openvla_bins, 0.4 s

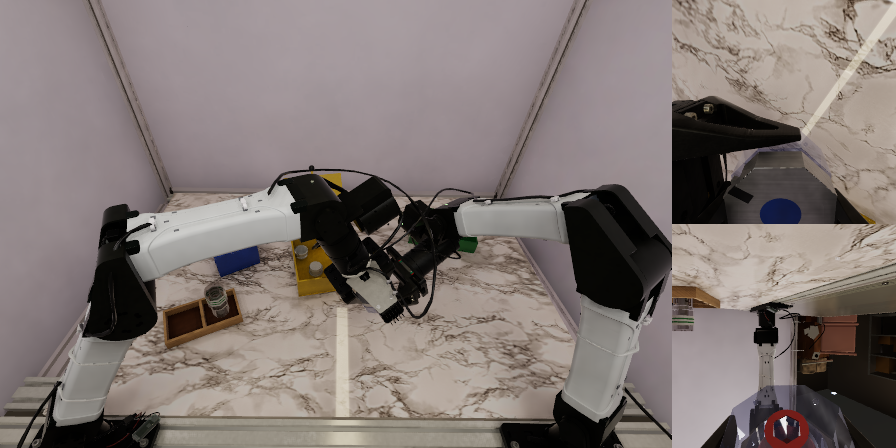R 75 141 613, -80 59 -11, 52 58 -63, 61. L 66 122 587, 39 62 67, -80 59 -8, 58. Camera 643, 2 -76 -65

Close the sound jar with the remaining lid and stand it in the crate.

127 128 126 128 127 128 53 128 128 128 128 128 128 46
